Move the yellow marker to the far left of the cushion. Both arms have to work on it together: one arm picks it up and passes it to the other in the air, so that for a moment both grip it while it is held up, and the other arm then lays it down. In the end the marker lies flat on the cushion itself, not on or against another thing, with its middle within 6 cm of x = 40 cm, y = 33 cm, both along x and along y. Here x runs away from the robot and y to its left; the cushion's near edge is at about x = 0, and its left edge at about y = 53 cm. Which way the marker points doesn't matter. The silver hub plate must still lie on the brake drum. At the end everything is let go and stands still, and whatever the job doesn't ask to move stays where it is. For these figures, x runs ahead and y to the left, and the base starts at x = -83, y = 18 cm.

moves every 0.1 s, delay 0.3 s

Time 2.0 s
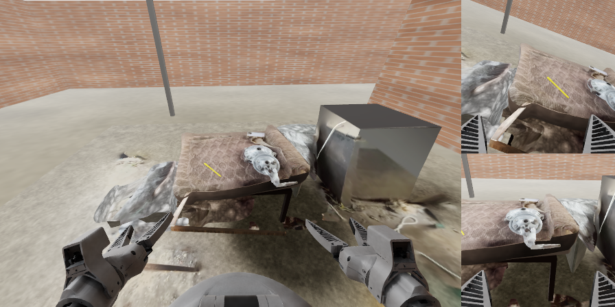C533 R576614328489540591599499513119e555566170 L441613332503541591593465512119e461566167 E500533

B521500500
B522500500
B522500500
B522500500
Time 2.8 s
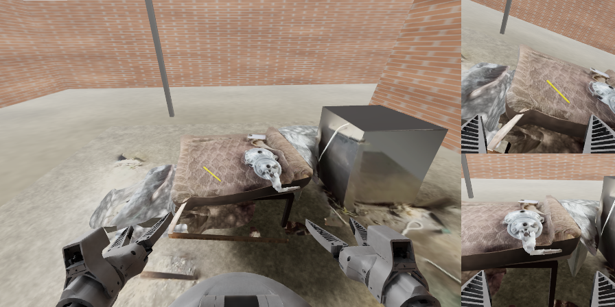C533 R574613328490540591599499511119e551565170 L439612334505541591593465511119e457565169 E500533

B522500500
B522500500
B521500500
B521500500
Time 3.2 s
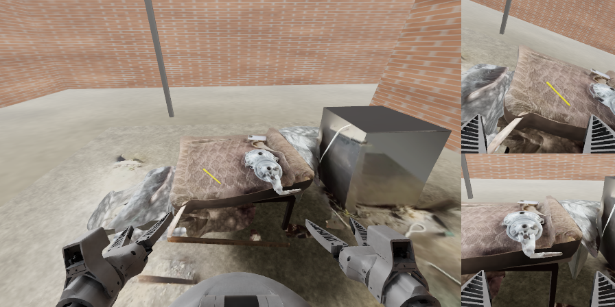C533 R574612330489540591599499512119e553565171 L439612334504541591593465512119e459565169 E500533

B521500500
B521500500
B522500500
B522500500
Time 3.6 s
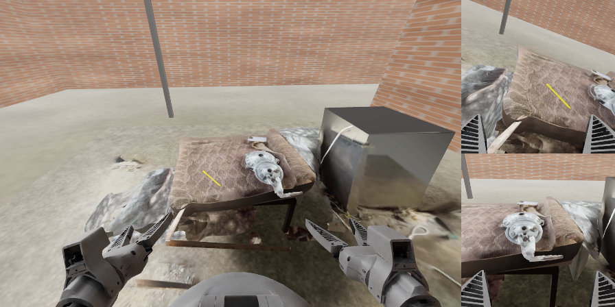C532 R574612329489540591599499512119e551564171 L439611334504541591593465512119e457564169 E500533

B522500500
B522500500
B522500500
B522500500
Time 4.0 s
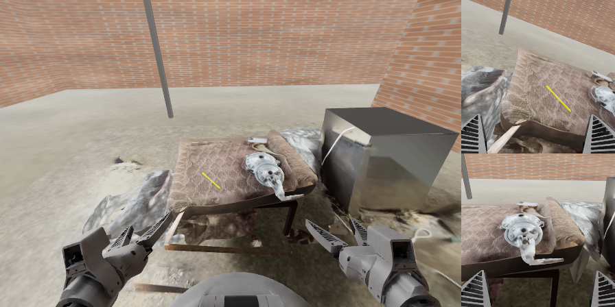C533 R573614325489540591599499512119e551567167 L438614330504541591593465512119e457566165 E500533

B522500500
B522500500
B522500500
B522500500
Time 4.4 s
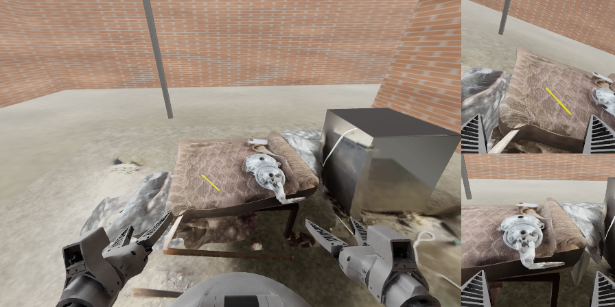C533 R569613325490540591599499512119e547566167 L434613330504541591593465511119e453566165 E500533

B522500500
B521500500
B521500500
B521500500
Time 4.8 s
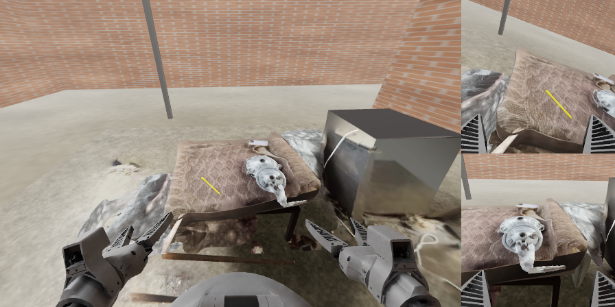C532 R573611330488540591599499514119e553564172 L438611333503541591593465513119e459563169 E500533

B522500500
B522500500
B522500500
B522500500
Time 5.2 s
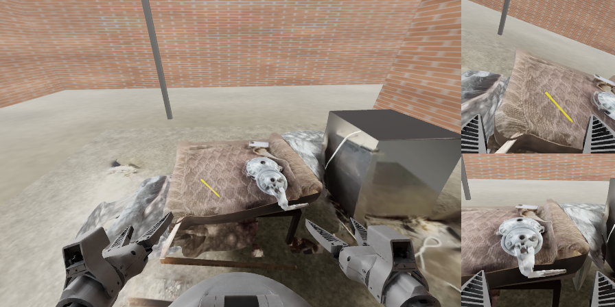C533 R574611328488540591599499513119e553564170 L439611332503541591593465513119e459564167 E500533

B522500500
B522500500
B522500500
B522500500
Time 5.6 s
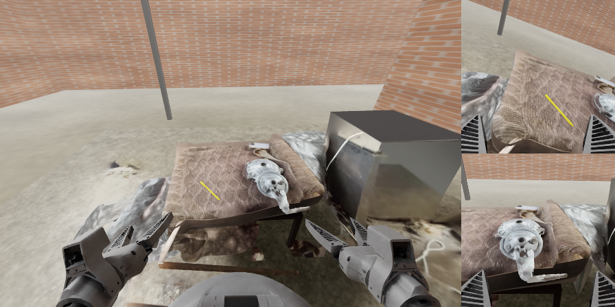C533 R572616328490540591599499512119e549568170 L437615334504541591593465511119e455568169 E500533

B521500500
B521500500
B521500500
B522500500
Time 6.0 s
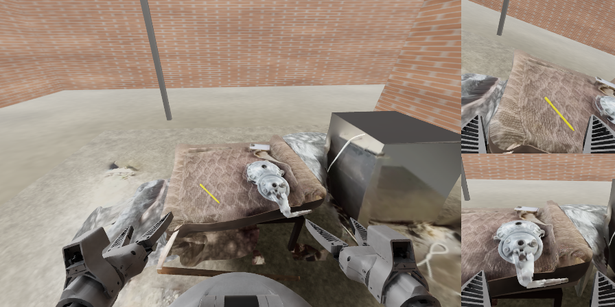C533 R575612327489540591599499512119e553565169 L440612332504541591593465512119e459564167 E500533

B522500500
B522500500
B522500500
B522500500
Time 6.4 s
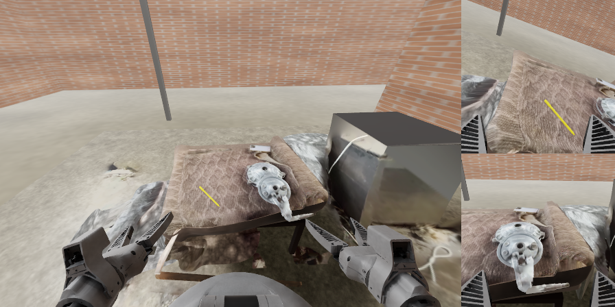C533 R575613327489540591599499513119e554566169 L440613332504541591593465512119e460565167 E500533

B522500500
B522500500
B522500500
B521500500
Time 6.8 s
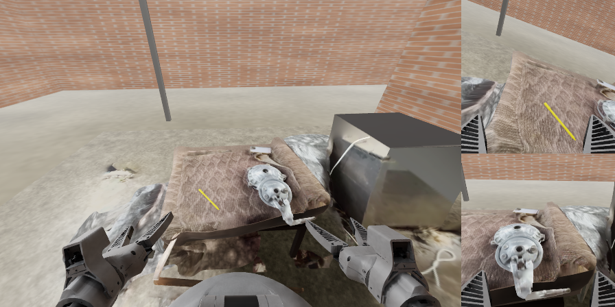C533 R572611332489540591599499512119e550564174 L437611337504541591593465512119e456563172 E500533

B521500500
B521500500
B522500500
B522500500
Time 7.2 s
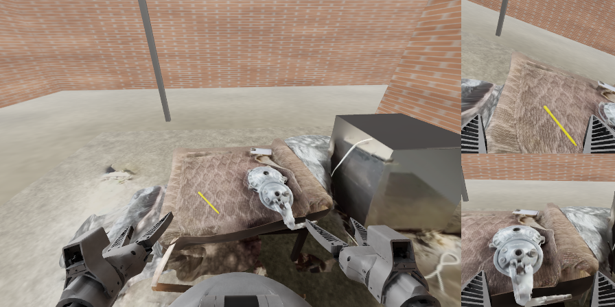C532 R575612329489540591599499513119e553565170 L439611333504541591593465512119e459564168 E500533

B522500500
B522500500
B522500500
B522500500
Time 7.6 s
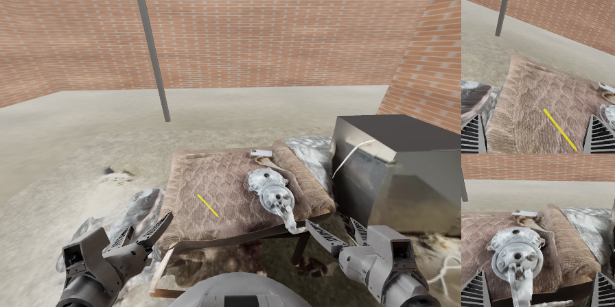C532 R575613327490540591599499512119e552565169 L440612333504541591593465511119e458565168 E500533

B517500500
B512500500
B507500500
hold
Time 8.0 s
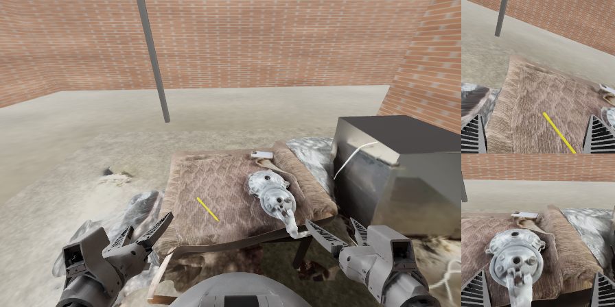C532 R573612327490540591599499512119e550565168 L438612332504541591593465511119e456564167 E500533

hold
hold
R487504505499498500460
R473508510499497500460
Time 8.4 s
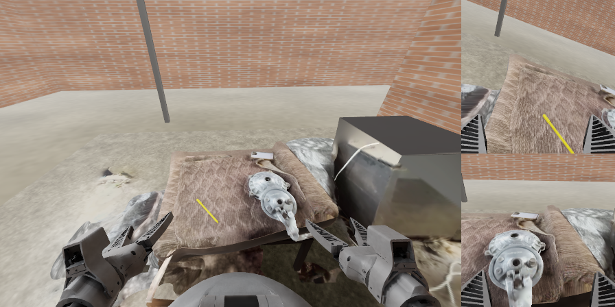C533 R575612326489540591599499512119e553565168 L440611331504541591593465512119e459564166 E500533

R459512516498495499464
R451516520497494498488
R448516522498493498495
R448516523498492498500
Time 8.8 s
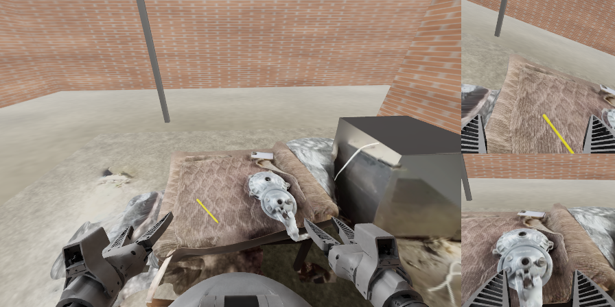C533 R565615329485542590599500516068e555569171 L440611331504541591593465512119e459564166 E500533

R449517523498492498500
R449516524498492498500
R449516524497491498500
R450516524497491498500
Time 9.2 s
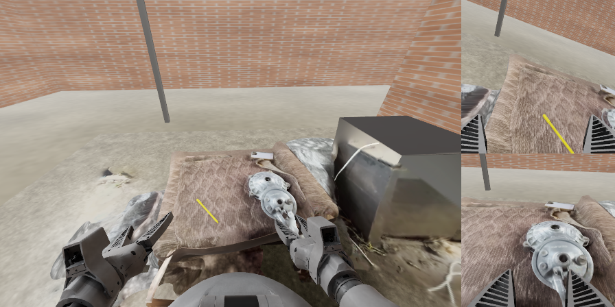C533 R543623337476546585596499527061e558582180 L440611331504541591593465512119e459564166 E500533

R450517524497490498500
R449518524497489498500
R449519525496488498500
R449521524495487498500
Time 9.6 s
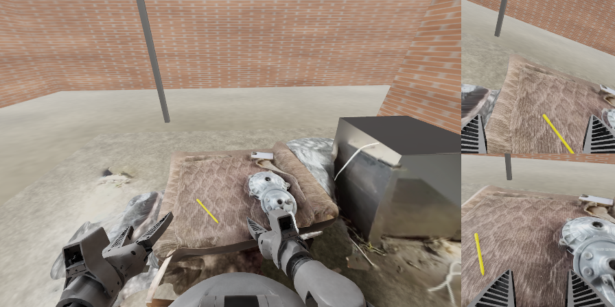C533 R518632346465552577591499542061e557597199 L440611331504541591593465512119e459564166 E500533

R453522522494484498500
R456524519493480498500
R474518515495483497500
R490513511496487497500
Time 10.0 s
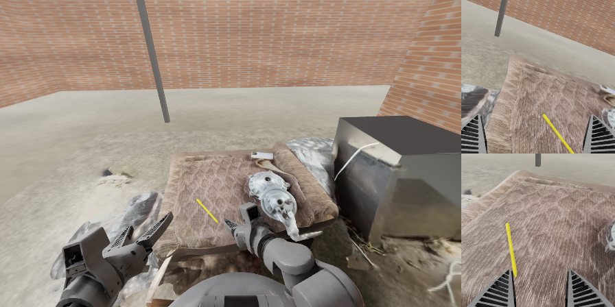C533 R500641353453559566582502557061e557605216 L440611331504541591593465512119e459564166 E500533

R497507505497493498500
R502501505
hold
hold
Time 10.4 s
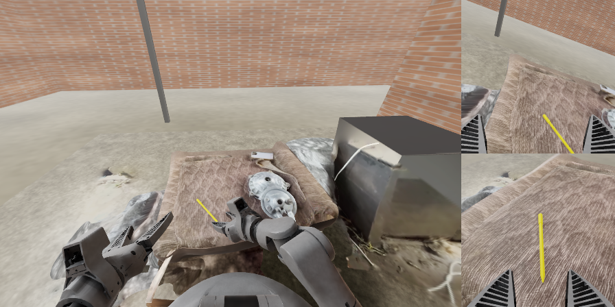C533 R493647357444565552570503572061e561609233 L440611331504541591593465512119e459564166 E500533

hold
hold
hold
hold
R494504507500500501469
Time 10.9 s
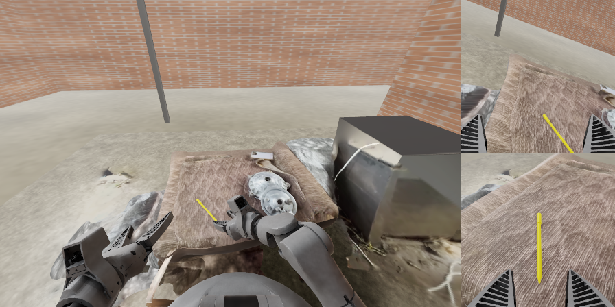C533 R493647357444565552570503572061e561609236 L440611331504541591593465512119e459564166 E500533

R488509515500500501469
R481511523501500500487
R477512527
R479513527
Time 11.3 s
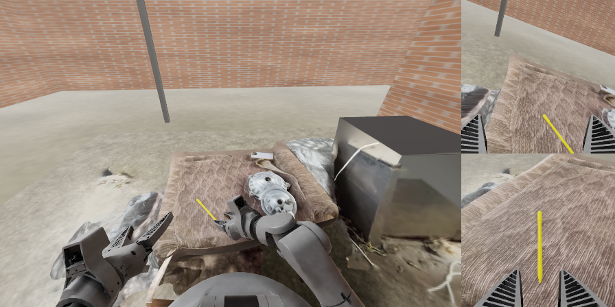C533 R492650360444565551570504572026e560609238 L440611331504541591593465512119e459564166 E500533

R482514524
R487513516
R492511510
R495507505
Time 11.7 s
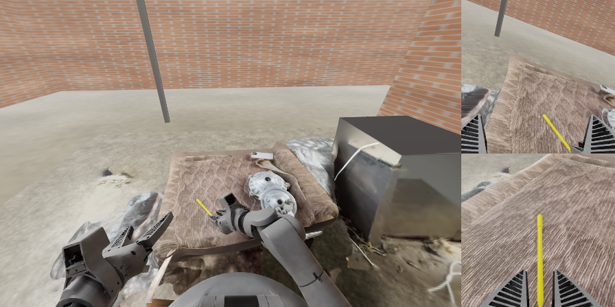C533 R484657369444565551570504572029e555609244 L440611331504541591593465512119e459564166 E500533

R497503502
R498501500
hold
hold
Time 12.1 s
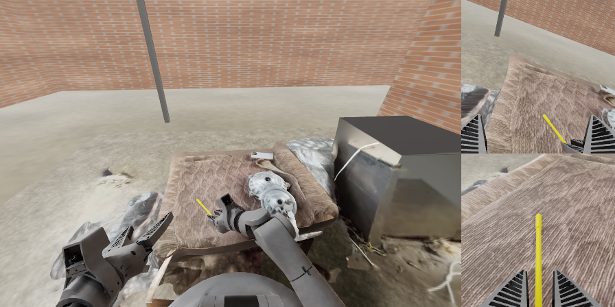C533 R482660371444565551570504572029e553608246 L440611331504541591593465512119e459564166 E500533

hold
hold
hold
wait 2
R500501499500499501471
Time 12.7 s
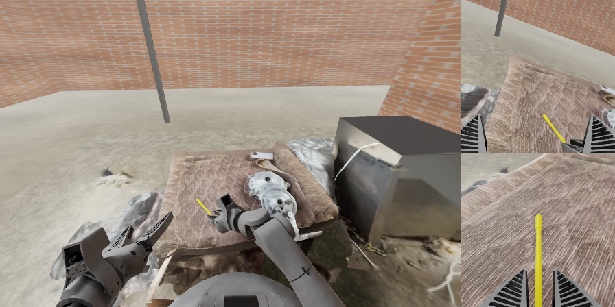C533 R482660372444565552570503572029e553608246 L440611331504541591593465512119e459564166 E500533

R500501499500499501471
R501500500500500500491
R501500500500500500495
R501500500500500500495
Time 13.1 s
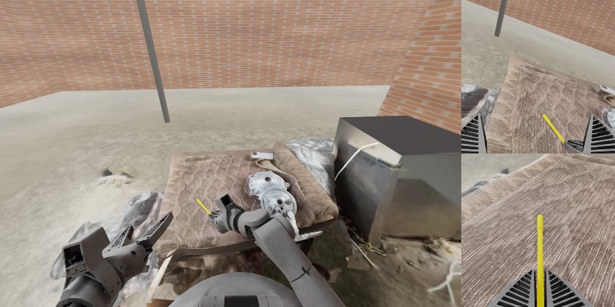C533 R481660371443564551569504572006e553608246 L440611331504541591593465512119e459564166 E500533

R501500501500500500495
R502491501 L505502507502505504460
R503482501 L510504513503510509460
R505475504505494498495 L516504522505516514460e445523513
R507473507511489495495 L520505528507521516469e435527521
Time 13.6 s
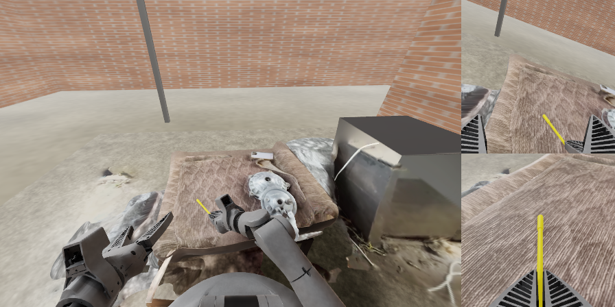C533 R481659370443564551569504572006e555609247 L442612332506541591595469507086e452567168 E500533

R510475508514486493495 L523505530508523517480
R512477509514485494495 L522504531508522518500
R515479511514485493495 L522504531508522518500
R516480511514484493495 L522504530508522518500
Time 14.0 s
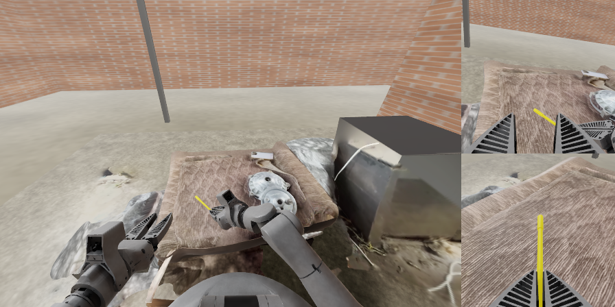C533 R484650372438561549557491582006e565608250 L450616343523537590597491478043e434575176 E500533

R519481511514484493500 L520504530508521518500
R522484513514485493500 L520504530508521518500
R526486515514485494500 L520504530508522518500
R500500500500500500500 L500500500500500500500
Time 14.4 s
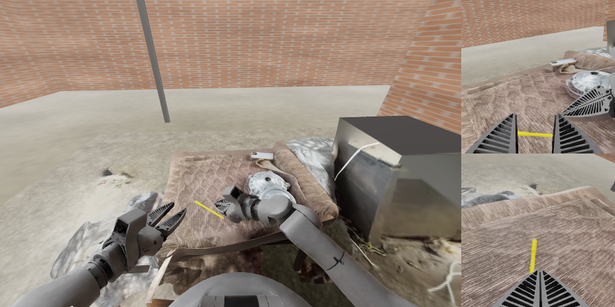C533 R488643375433558546538474589000e578607254 L458618352539537585587514454043e418582189 E500533

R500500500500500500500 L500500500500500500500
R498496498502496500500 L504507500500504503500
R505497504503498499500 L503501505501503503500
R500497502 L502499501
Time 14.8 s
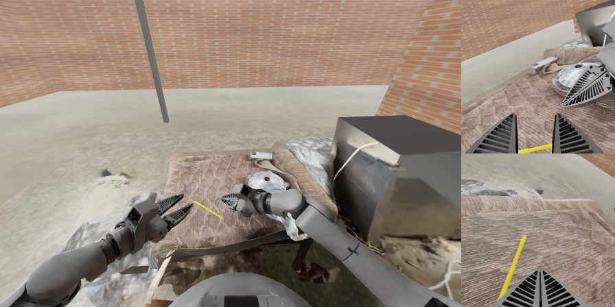C533 R492641377431557544528465589000e586604256 L462620357546538580578526443043e409584199 E500533

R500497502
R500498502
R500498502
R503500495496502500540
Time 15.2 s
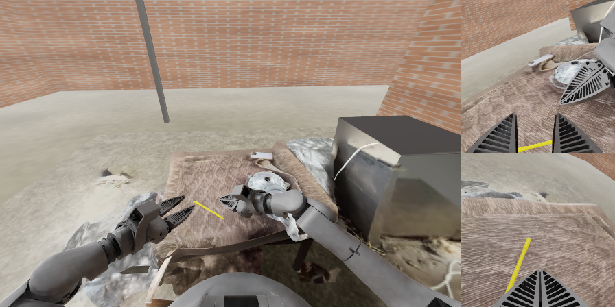C533 R493641377430557544527464589000e587604256 L462620358547538580577527442043e408584200 E500533

R505502488491505501540
R506505481485508501540
R505508477481509501527
R503507481480510502517
R502504487481510502507
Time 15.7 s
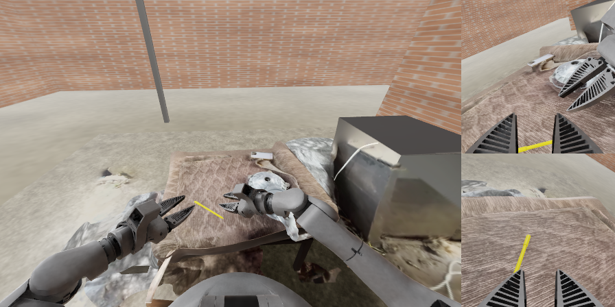C533 R496642374433561542533474591045e585605257 L462620358547538580577527442043e408584200 E500533

R499501493485508502500
R498500497488506502500
R498499499493503501500
R498498500
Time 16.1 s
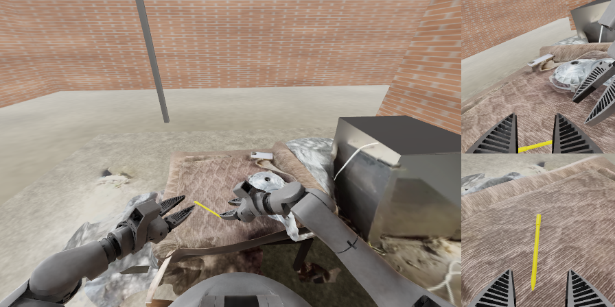C533 R498645367438571533547500588062e578605260 L462620358547538580577527442043e408584200 E500533

R498499499
R498500498
R498500498
R498500499
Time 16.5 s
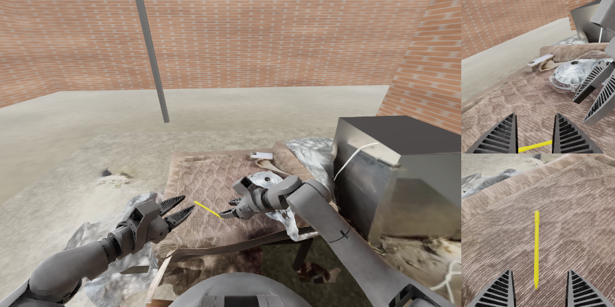C533 R498645368438572532549503587062e576605263 L462620358547538580577527442043e408584200 E500533

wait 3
R492506503500500500469
R485511508500500500469
R480515515501500500486
R478517520
R481519519
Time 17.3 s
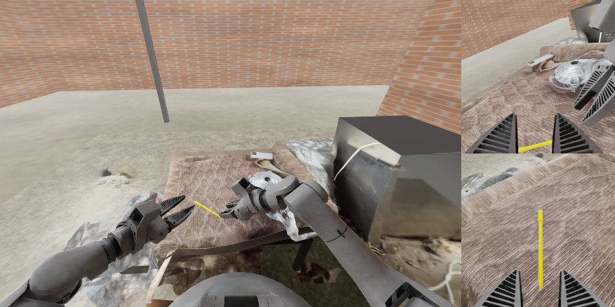C533 R494648367438572530548505587027e573605264 L462620358547538580577527442043e408584200 E500533

R484518517501500500500
R490516512
R495513509
R499508506
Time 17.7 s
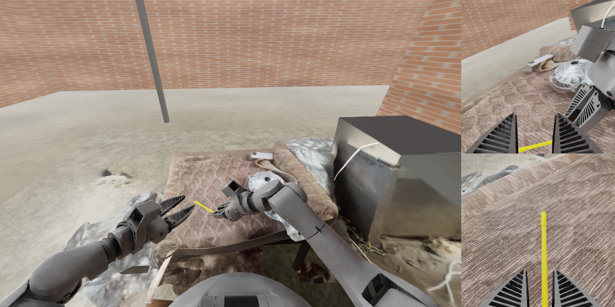C533 R485657373437572529548506588029e567605267 L462620358547538580577527442043e408584200 E500533

R501505504
R502502504
R503502503
R503502503
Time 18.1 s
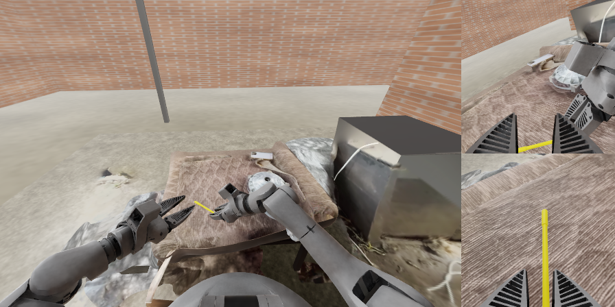C533 R483660374437572529548506588029e565605267 L462620358547538580577527442043e408584200 E500533

R503502503
R503502503
R503502503
R503502502
R502501501
R502501500
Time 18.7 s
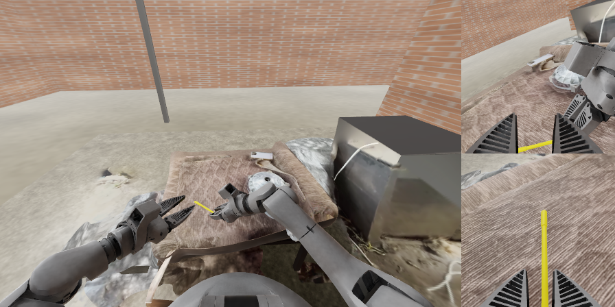C533 R484660375437572530548505588029e565605267 L462620358547538580577527442043e408584200 E500533

hold
R501501500500501500471
R501501500500501500471
R501499499499500500491
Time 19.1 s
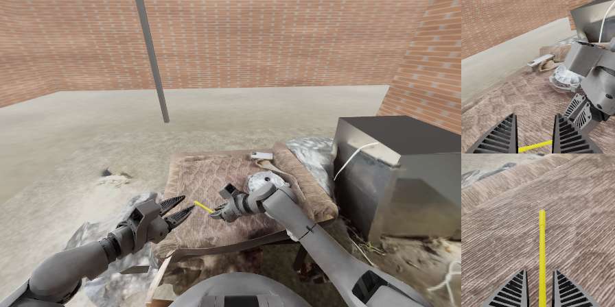C533 R484660375437572531548505588020e565605267 L462620358547538580577527442043e408584200 E500533

R500499499499500500495
R500499499499500500495
R500499499500500500495
R501489499 L503501505501504503500
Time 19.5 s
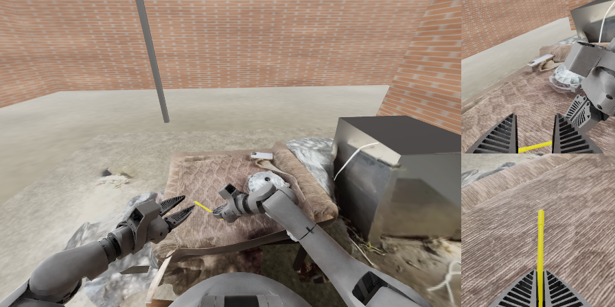C533 R484660375438572531548504587006e565605267 L462620358547538580577527442043e408584201 E500533

R501479500 L507502510503508506500
R503470502507493499495 L510502517505512509500
R506466506515488497495 L513502521505514511500
R511469507518485495495 L513501523506515512500
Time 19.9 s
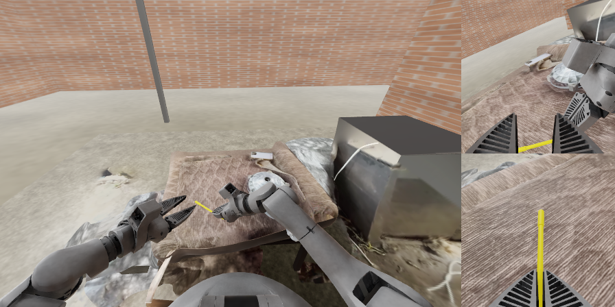C533 R485656374438572531547503588006e568605267 L465622360551540577570532437043e405584207 E500533

R514472507518485494495 L512500523507515513500
R520474510518485494495 L511500524507515513500
R521476510517485495495 L512499524506515512500
R526480512518485495495 L511499525506515512500
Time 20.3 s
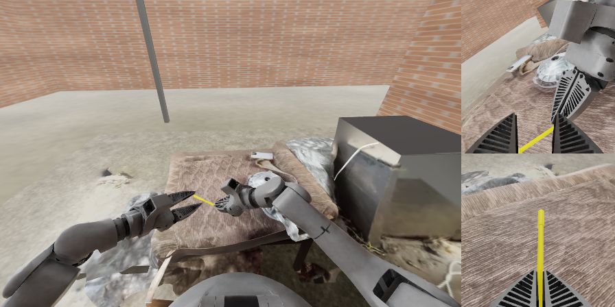C533 R490645378437568536529478593006e580602268 L471624368559544568549547426043e397583224 E500533

R530481515518485495495 L511498525507515512500
R536487515517486494495 L510497526507515512500
R538490516517486494495 L510497526507515512500
R534492515515488495495 L507494524507512510500
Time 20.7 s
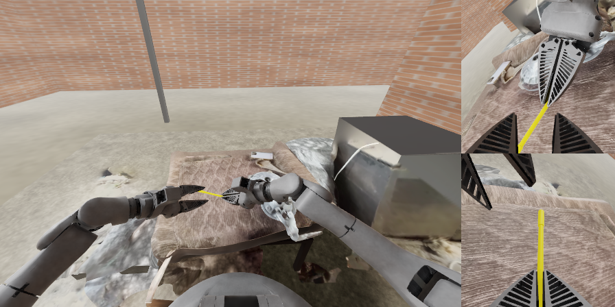C533 R498637382433564539510456589006e592599268 L477627374564550558526557422043e394581240 E500533

R530492514512490496495 L505493520506509508500
R517492509507495498495 L503495512503505504500
R506493506503499500495 L500495506
R500494503 L500497501
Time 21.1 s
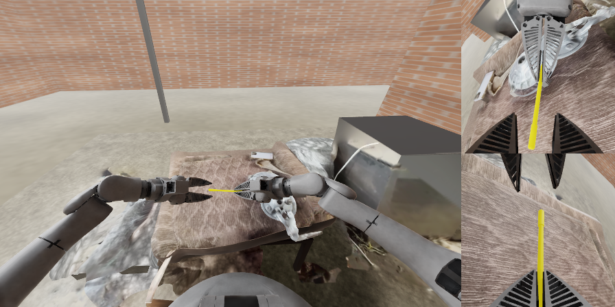C533 R512635388431561540491438578006e601594268 L482627382566556550503565424043e393578256 E500533

R500495502
R499494502
R499494502
R499496501
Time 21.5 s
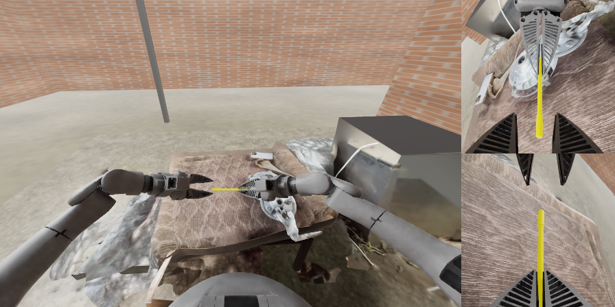C533 R513635389431560540490437577006e602593268 L482627383566556550502565424043e393577259 E500533

R499497500
R499497500
R499498500
hold
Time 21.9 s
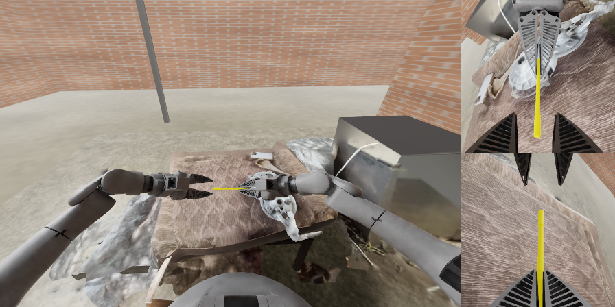C533 R513634389431560541491437577006e602593269 L482627383566556550501565424043e393577259 E500533

hold
hold
L507505504501500501486
L513509508501500501486
L519512514500500501495
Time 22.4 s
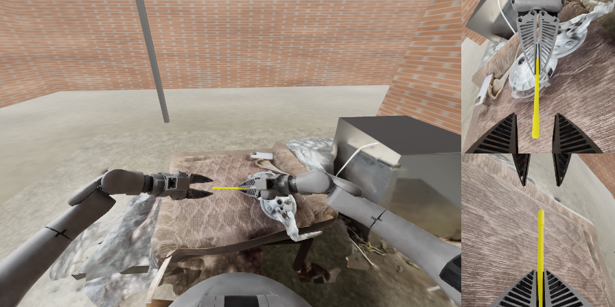C533 R513634389431560541491437577006e602593269 L482626383566556550502565424043e394578260 E500533

L521513518500499502500
L520511518
L518509517
L513508513
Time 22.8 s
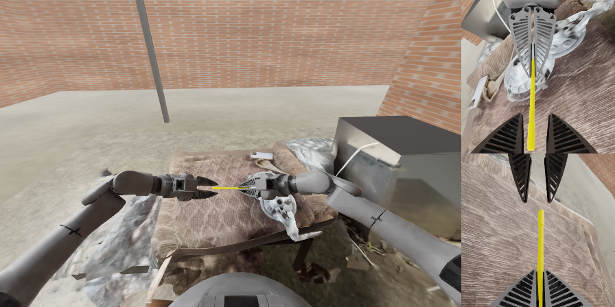C533 R513634389431560541491437577006e602593269 L490633386565558549499565424029e397580264 E500533

L510505511
L505503507501499500471
L501501504501499500471
L499501502500499501491
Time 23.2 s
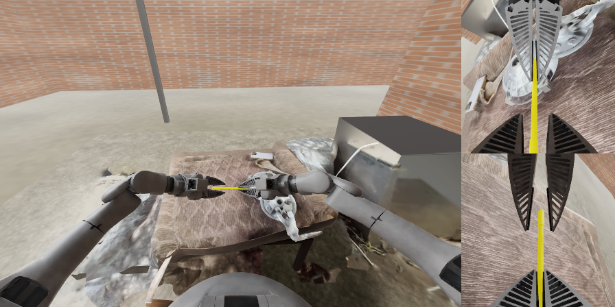C533 R513634389431560541491437577006e602593269 L495635390565558549499565424029e401582268 E500533

L499501502
L499502502
L499502502
L499502502
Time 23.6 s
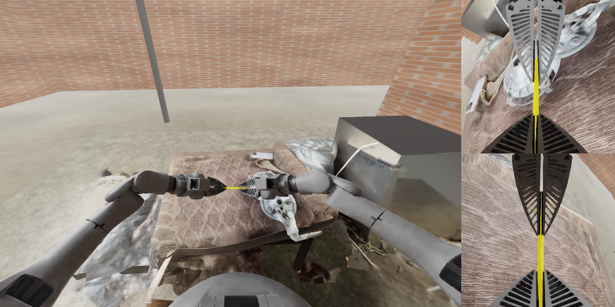C533 R513634389431560541491437577006e602593269 L496635391565557550500566425002e401583269 E500533

L499501501
hold
hold
hold
